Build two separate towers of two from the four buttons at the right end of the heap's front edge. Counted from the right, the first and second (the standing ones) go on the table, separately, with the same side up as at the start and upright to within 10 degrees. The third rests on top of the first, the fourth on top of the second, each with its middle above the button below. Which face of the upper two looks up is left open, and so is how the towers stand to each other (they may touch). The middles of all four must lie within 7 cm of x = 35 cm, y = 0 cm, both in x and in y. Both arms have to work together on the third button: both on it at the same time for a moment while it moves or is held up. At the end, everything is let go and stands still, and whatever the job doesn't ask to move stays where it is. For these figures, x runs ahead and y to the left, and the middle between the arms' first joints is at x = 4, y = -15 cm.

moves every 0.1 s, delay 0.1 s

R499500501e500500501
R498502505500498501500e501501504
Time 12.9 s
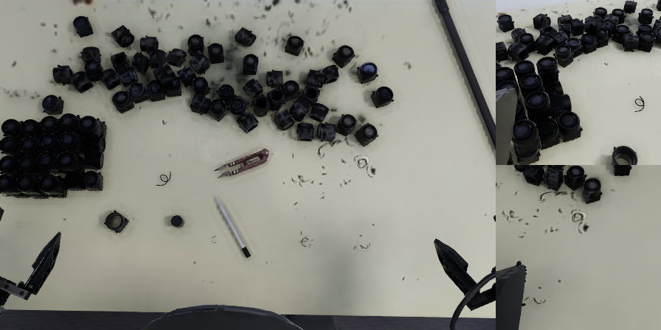C576 R569634261469560574593504535080e566630195 L429637266535522591593499464080e443646200

R496504510500497503500e503502508
R493506516501495504500e504503512
R490508521501494505500e505503515
R487511525500492506500e506503519
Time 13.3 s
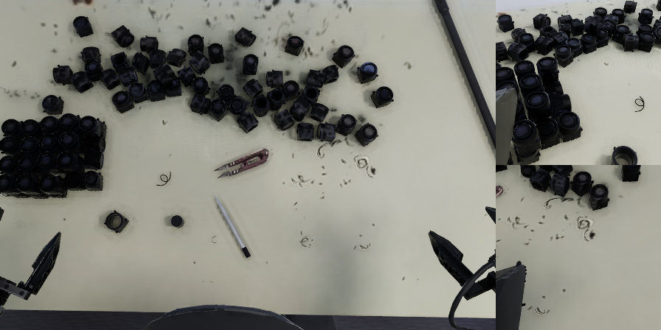C576 R567636265464558574592507539080e567631198 L429637266535522591593499464080e443646200

R483513529499491506500e507503523
R481516531498491506500e507502525
R478518531497490505500e506501527
R476520531496490504500e506500528
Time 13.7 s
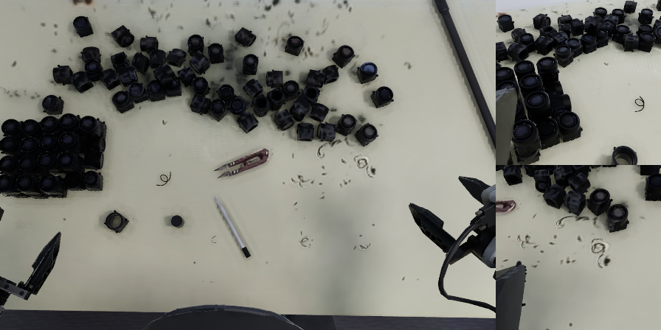C576 R562641276453555569587514547080e570632207 L429637266535522591593499464080e443646200

R475522531496491502500e505498529
R476524530495491500500e505496529
R477525528494492497500e504494530
R480526526494493495500e503493529
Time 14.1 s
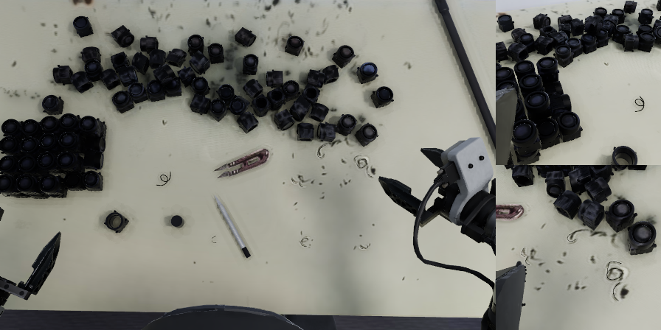C576 R555648287445558561581519555080e572631217 L429637266535522591593499464080e443646200

R484526522494495493500e502492527
R490526521495496492500e502490525
R495524519495497490500e501489524
R499522517496498489500e501489522
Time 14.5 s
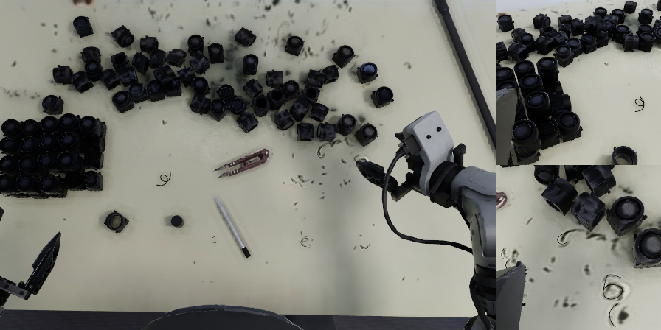C576 R550658295447567552579516559080e573629227 L429637266535522591593499464080e443646200

R504519515497499489500e500489518
R507515513498500489500e500489516
R509511513500501490500e500490513
R509507511501501492500e500491511
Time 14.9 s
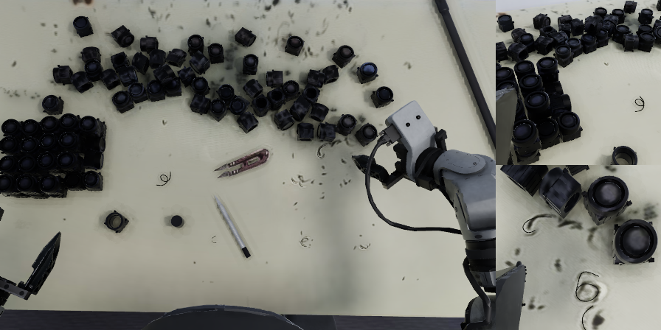C576 R552666300457577547581509559080e573625233 L429637266535522591593499464080e443646200

R508503510501501494500e500493508
R505498509502500496500e500495506
R502495507502500498500e500497504
R501492507503500499500
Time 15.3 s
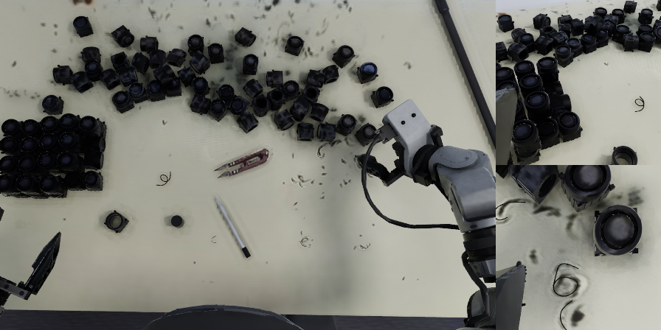C576 R554670301463581546582505558080e573624236 L429637266535522591593499464080e443646200

R500491507503500500500
R500491507503500500500
R500491507503500500500
R500493505
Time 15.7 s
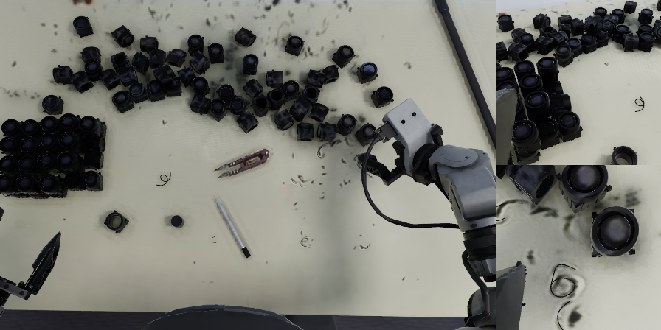C576 R554669301463581546581504558080e573623236 L429637266535522591593499464080e443646200

R500495504
R500496503
R500497502
R500499500
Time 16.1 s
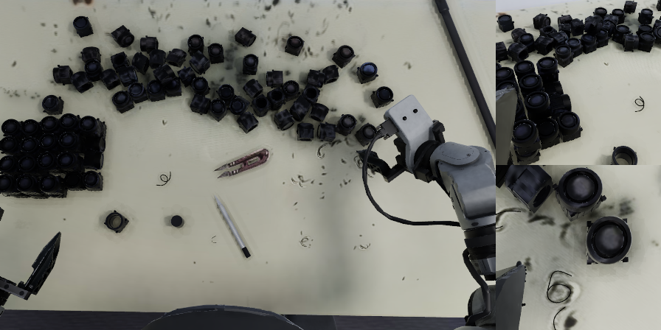C576 R554668303463580548582503558080e573623236 L429637266535522591593499464080e443646200

hold
hold
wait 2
R499503502500502500467
R498506505500504500467
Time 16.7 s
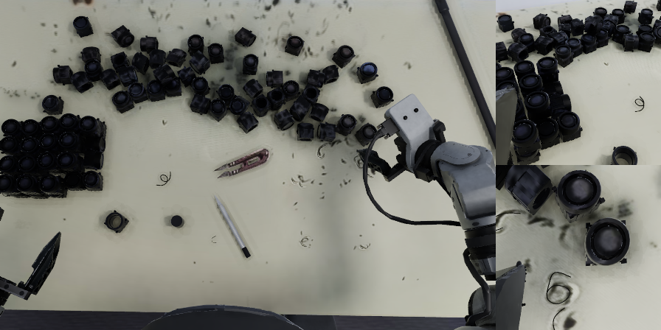C576 R554668303463580548582503558073e573623237 L429637266535522591593499464080e443646200

R497509508500505500481
R498510510500506500500
R499513508499504499500
R498517506
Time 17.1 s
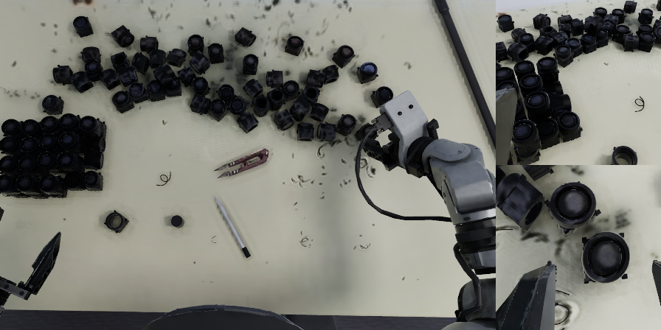C576 R553670306465579551585504553048e571625238 L429637266535522591593499464080e443646200

R498518505
R498512504
R498512504
R497514505
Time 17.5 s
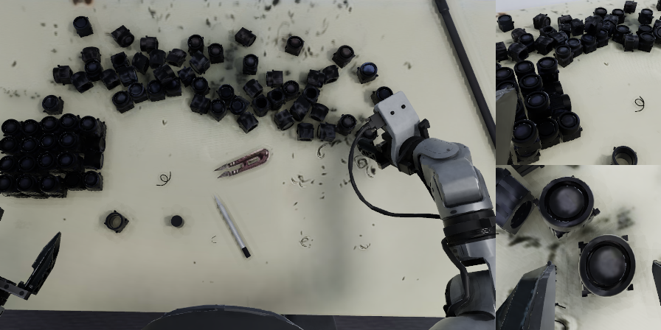C576 R553675307467580550586504551048e569627240 L429637266535522591593499464080e443646200

R497512503
R498509502
R497507502
R497506502
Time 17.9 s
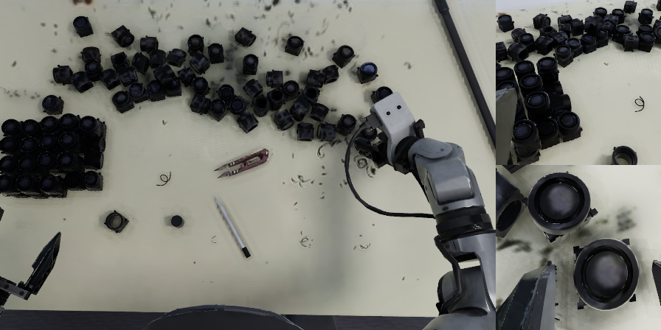C576 R552678308467580550586503551048e567629241 L429637266535522591593499464080e443646200

R497504501
R497502500501498500472
R496501500500498500472
R497502500500499500485
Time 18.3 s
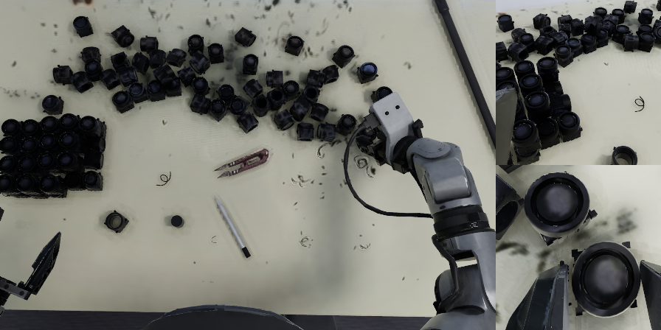C576 R552679309467579551586503551031e567629242 L429637266535522591593499464080e443646200

R498503499499499499495
R499501500500499499495
R499501500500499499495
R500491498500500500505
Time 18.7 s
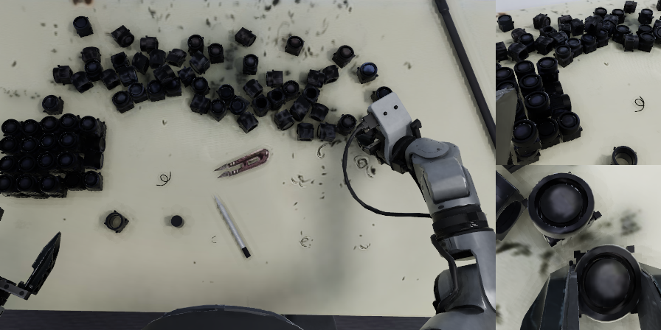C576 R552679309467580550585503552026e567629242 L429637266535522591593499464080e443646200

R500482497
R501464492
R502452489
R501451486
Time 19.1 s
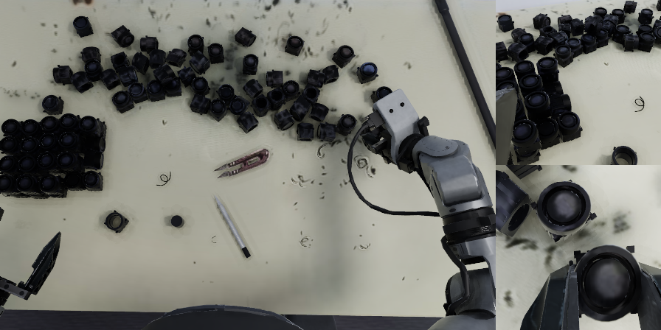C576 R553674308468580550585502552026e569627241 L429637266535522591593499464080e443646200

R499456485
R499473490
R499486496
R499496499
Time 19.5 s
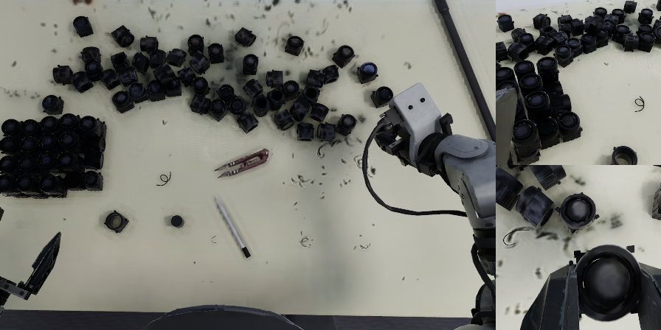C576 R553659303467580550585502552026e574620237 L429637266535522591593499464080e443646200

R501497500
R501497501
hold
hold
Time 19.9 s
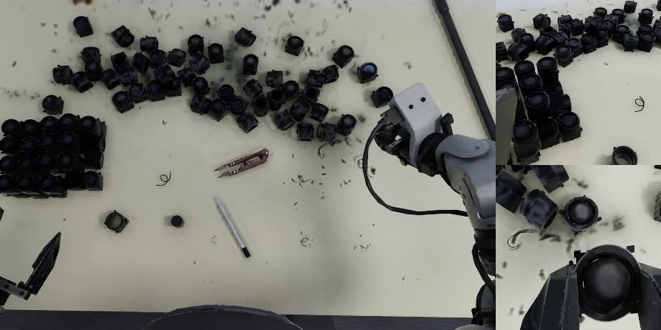C576 R553658303467580550585503552026e574620237 L429637266535522591593499464080e443646200

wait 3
R497502501e499501501
R486507503499499502500e495505506
R468513506498497505500e489511513
R449519508497494508500e481516520
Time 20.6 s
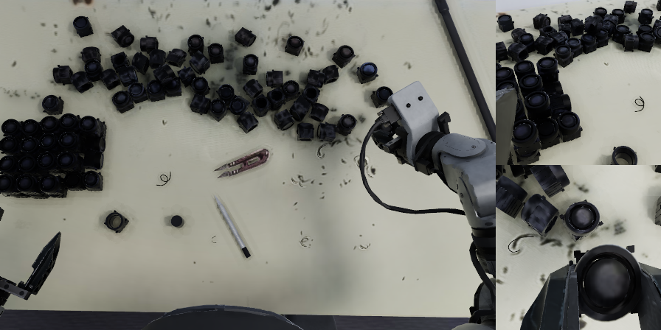C576 R550659304465579550585504552026e573621239 L429637266535522591593499464080e443646200

R434521508496492508500e474517525
R421521505496490506500e467516529
R410519499497487504500e461513531
R404516492497484502500e456509530
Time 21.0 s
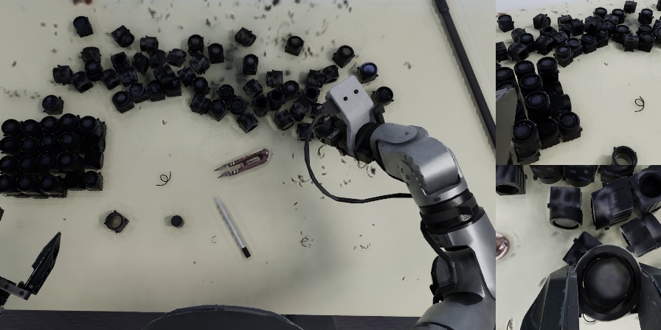C576 R526665308453577544579513560026e563627248 L429637266535522591593499464080e443646200

R403511484499482499500e451505528
R408507477501481496500e450500525
R417505472503481493500e451496519
R429503470504482492500e454493515
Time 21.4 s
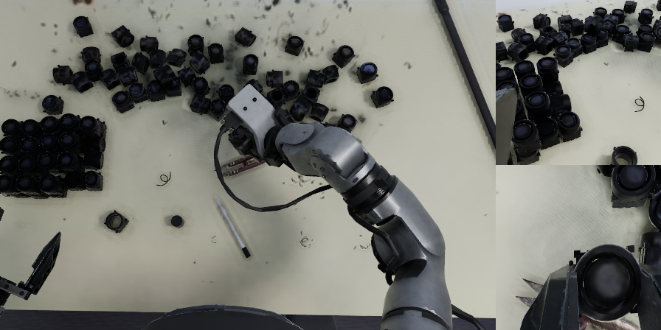C576 R495667305445576534566514574026e549629257 L429637266535522591593499464080e443646200

R444502472505484492500e461493510
R459502476505487493500e470494505
R474502484504491495500e480495503
R487501491502495497500e490497501
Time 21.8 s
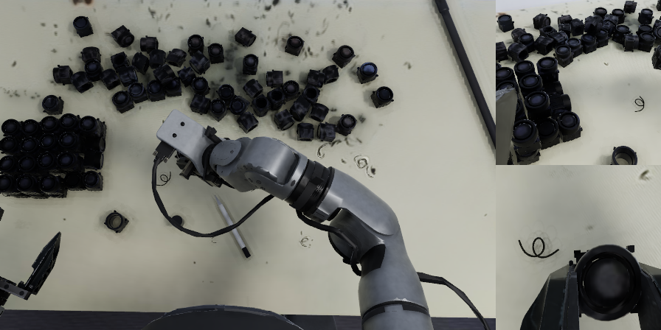C576 R472668296446579528550504586026e534627262 L429637266535522591593499464080e443646200

R493500495
R494499496
R495498497
R495498497
R494498496
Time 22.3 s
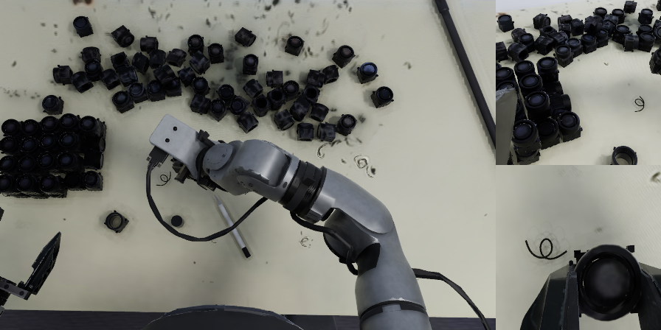C576 R471668295447580527549503587026e532626262 L429637266535522591593499464080e443646200

R495499497
R497500498
hold
hold
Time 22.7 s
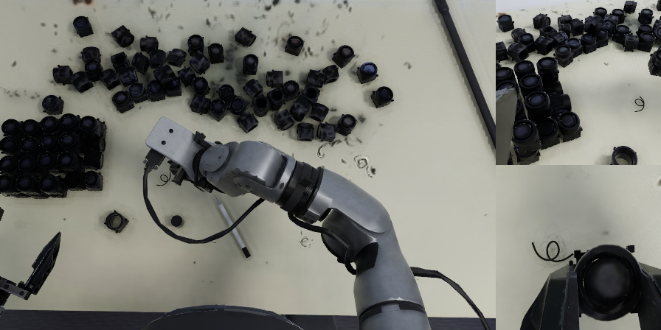C576 R470668294447580527548502588026e532626262 L429637266535522591593499464080e443646200

hold
R498505501
R496510502
R496510503
R497512503
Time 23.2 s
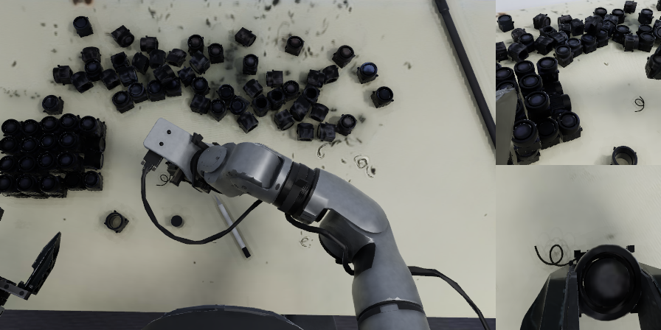C576 R469669294446580526547503588026e531626262 L429637266535522591593499464080e443646200

R497514503
R496516504
R498513503
R499513503
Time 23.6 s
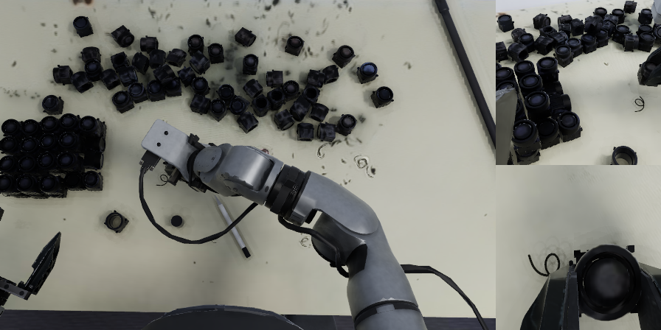C576 R467673296446580527547503588026e528627261 L429637266535522591593499464080e443646200

R498515502
R498513502
R499510502
R500508501
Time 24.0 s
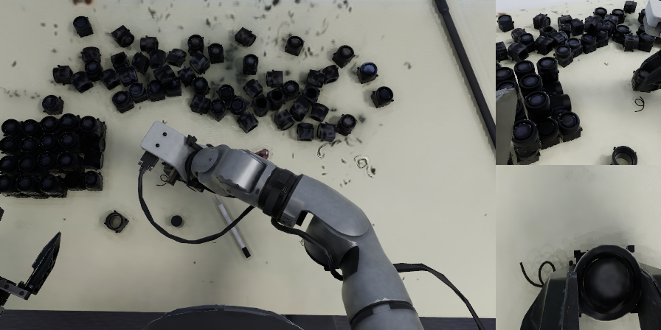C576 R466677296446580527548503588026e526627261 L429637266535522591593499464080e443646200

R500506500
R501504500
R501503500500500500522
R501503499500500500522
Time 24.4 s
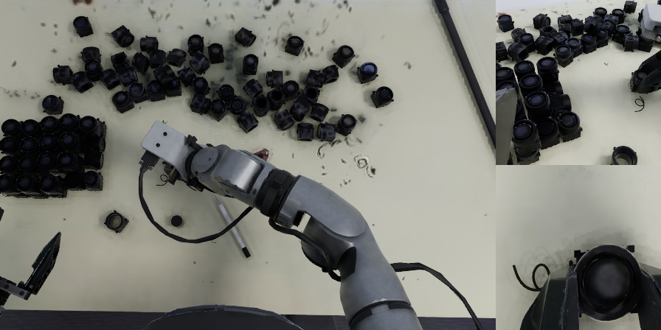C576 R466678297446580527548502588030e525628260 L429637266535522591593499464080e443646200

R501503499500500500513
R501503498
hold
hold
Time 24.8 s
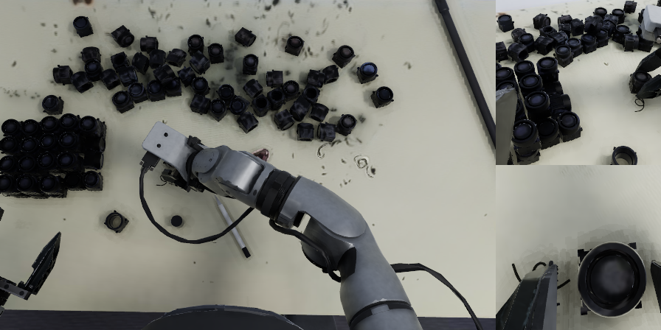C576 R466679297446580527548503588047e525628260 L429637266535522591593499464080e443646200

hold
R501493499
R501487499
R502475495
R503465493
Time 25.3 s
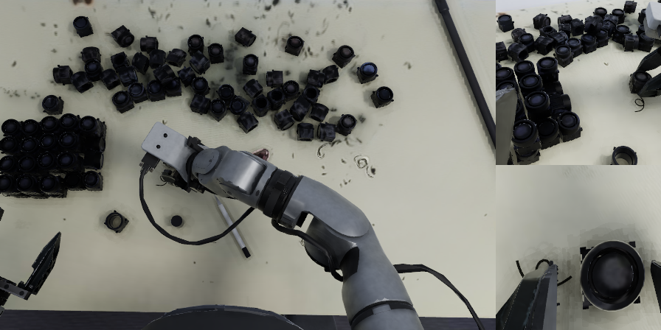C576 R466677296447580528547501588047e527628261 L429637266535522591593499464080e443646200

R503464490
R502467489
R501479493
R500488497
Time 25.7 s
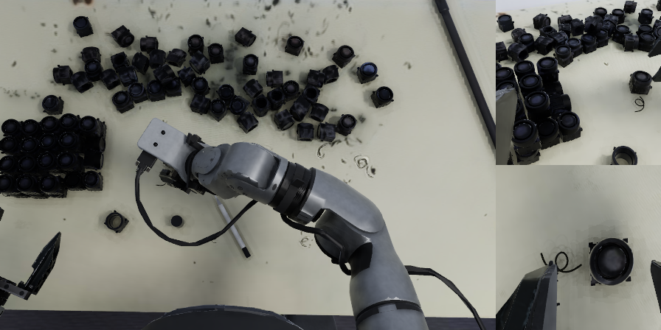C576 R467666294447580527547502588047e530626262 L429637266535522591593499464080e443646200

R500495499
R500497500
R499497500
R500497501
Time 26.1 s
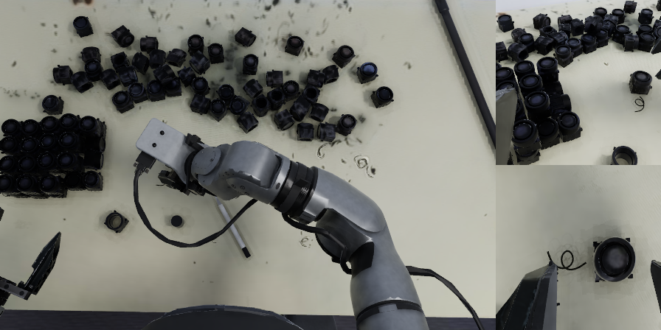C576 R467665293446580527547502588047e530625262 L429637266535522591593499464080e443646200

R500498501
hold
hold
hold
